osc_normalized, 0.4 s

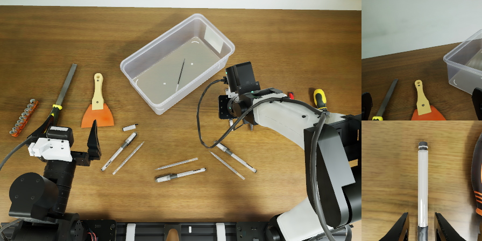R 358 -161 28, 38 2 -92, 6 -100 0, 25. L 241 237 192, 99 -5 -9, -6 -99 -11, 93. Camera 39 -1 747, 36 -1 -93, 1 -100 1

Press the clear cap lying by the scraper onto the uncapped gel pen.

[-0.008, 0.000, -0.051, -0.001, 0.004, 0.000, 0.45, 0.000, 0.000, 0.000, 0.000, 0.000, 0.000, -1.00]
